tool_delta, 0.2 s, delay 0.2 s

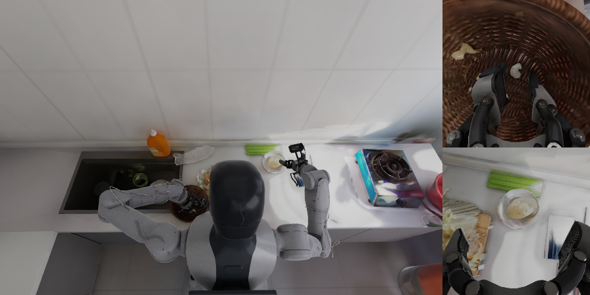R 382 1087 610, -21 59 78, 97 2 25, 121. L -167 1342 402, 30 95 -12, -33 -1 -94, 24. Camera 1379, 0 85 53, 100 0 0

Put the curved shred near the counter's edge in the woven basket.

L578491438499496507501
